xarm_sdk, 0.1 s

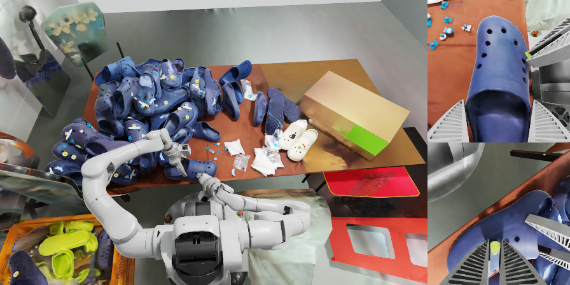R 431 5 72, 63 32 -70, 26 77 59, 17. L 498 92 74, 0 -26 -97, -100 1 0, 107. Camera -146 -40 1298, 55 -4 -84, -7 -100 -1
right.set_servo_cartesian([431.1, 4.8, 72.2, 140.1, 23.8, 142.9])
right.set_gripper_position(118)
left.set_servo_cartesian([498.5, 92.1, 73.7, 179.8, -14.9, -90.3])
left.set_gripper_position(757)

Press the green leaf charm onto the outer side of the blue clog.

right.set_servo_cartesian([429.6, 5.5, 72.5, 140.0, 23.8, 142.9])
right.set_gripper_position(20)
left.set_servo_cartesian([494.4, 91.1, 72.7, 179.1, -14.9, -90.3])
left.set_gripper_position(709)
